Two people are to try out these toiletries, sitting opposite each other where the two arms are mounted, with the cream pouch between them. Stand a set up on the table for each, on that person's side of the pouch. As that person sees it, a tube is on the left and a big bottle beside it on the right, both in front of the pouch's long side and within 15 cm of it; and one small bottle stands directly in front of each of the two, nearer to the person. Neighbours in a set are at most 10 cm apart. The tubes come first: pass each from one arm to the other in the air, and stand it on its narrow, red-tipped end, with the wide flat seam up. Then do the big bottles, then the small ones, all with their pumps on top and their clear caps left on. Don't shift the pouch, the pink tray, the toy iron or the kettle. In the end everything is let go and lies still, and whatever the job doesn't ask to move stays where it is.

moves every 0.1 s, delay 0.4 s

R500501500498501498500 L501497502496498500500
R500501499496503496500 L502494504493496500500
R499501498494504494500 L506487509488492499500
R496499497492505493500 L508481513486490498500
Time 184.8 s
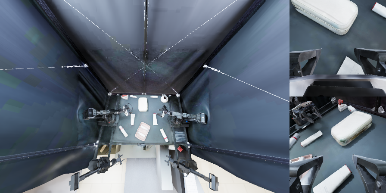C564 R548777327419551527452466419062 L460791333571566526451519585062

R495499497491507491500 L509477515484488498500
R494500496490509490500 L509476515483488498500
R494500495491509490500 L509475515483488499500
R495502495491509489500 L510474515483488499500
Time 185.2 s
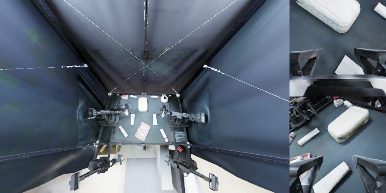C564 R549778327423558528446465423062 L460791334568570523446527579062

R495502494492509489500 L510475515483488500500
R494502494492510490500 L510474515483488500500
R493502492492511490500 L510473514484487501500
R494504492492511490500 L509473515484486502500
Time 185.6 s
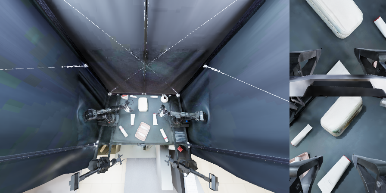C564 R549780326435571528433464435062 L462784338565574517434543562062

R494506490493511490500 L510472515485486502500
R493507490494512490500 L509471516486486502500
R492508489494511490500 L509471515487486502500
R493510489494511489500 L509471515486486503500
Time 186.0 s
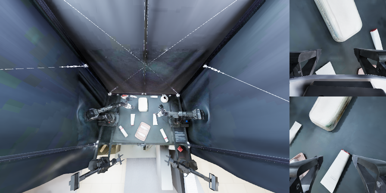C564 R548783324450582528420468450062 L465778342561579510425553538062

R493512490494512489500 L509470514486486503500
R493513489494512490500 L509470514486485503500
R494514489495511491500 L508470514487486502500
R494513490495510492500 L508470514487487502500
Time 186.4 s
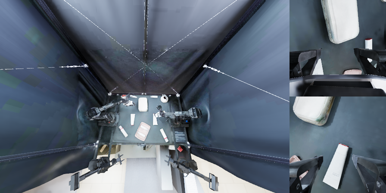C564 R547788321467591527409477465062 L467770346555583505417555512062

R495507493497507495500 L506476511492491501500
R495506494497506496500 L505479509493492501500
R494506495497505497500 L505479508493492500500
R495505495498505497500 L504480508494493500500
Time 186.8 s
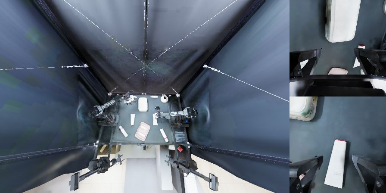C564 R547795317484596524402488481062 L470762350550586499414550487062

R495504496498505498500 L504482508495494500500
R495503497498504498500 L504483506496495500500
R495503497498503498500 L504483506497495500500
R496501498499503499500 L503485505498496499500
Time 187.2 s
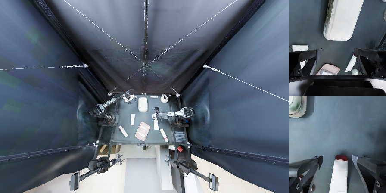C564 R546799316493598521401495489062 L472758353547588495415544472062

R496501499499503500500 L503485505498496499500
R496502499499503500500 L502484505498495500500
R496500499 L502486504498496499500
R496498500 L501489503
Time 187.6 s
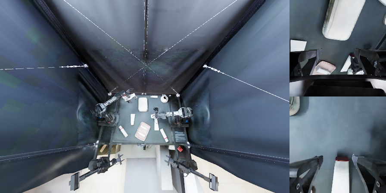C564 R546802315498598519400499494062 L473755354546589492416540464062

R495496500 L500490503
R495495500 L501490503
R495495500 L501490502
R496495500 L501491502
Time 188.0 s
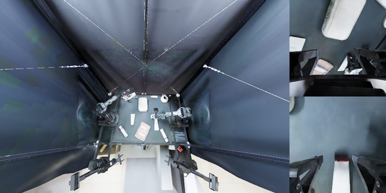C564 R546804314501598518400501496062 L473753355545589491417538459062

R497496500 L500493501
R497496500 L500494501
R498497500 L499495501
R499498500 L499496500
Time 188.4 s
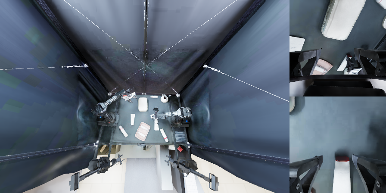C564 R546804314500598518400501496062 L473752356545589491417538459062

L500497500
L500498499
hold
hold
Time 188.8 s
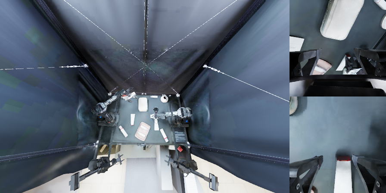C564 R545803314499598518400500496062 L473751356546588492418539459062

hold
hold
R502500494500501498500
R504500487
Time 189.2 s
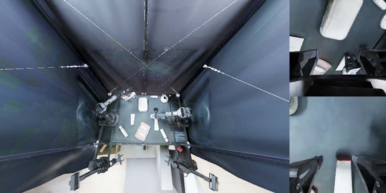C564 R545803314499598518400499496062 L473751356546588492418540459062

R505499478499501499500
R506500472499500501500
R506500479
R507502481
R508503482
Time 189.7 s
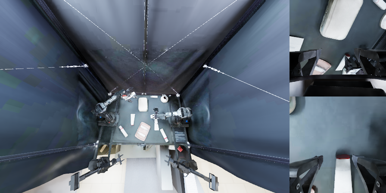C564 R546802312500598518400500499062 L473751356547588492418540459062

R508503482499498499500
R509503485
R508503488
R507503489
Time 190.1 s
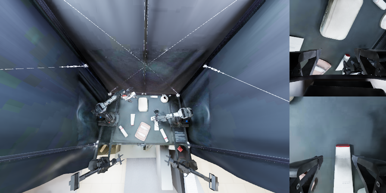C564 R546802305498599517400498499062 L473751356547588492418540459062

R507503490501500498500
R506503494
R506503494
R506503493
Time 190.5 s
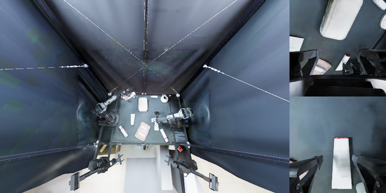C564 R547802300497599516400498498062 L473751356547588492418540459062

R506503493
R505503495
R504503498
R504503499
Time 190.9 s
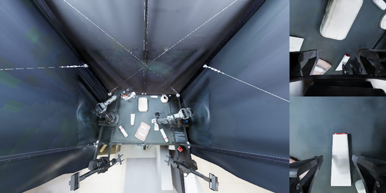C564 R548802297498599516400498499062 L473751356547588492418540459062

R504503500
R504503500
R504503500
R504503500
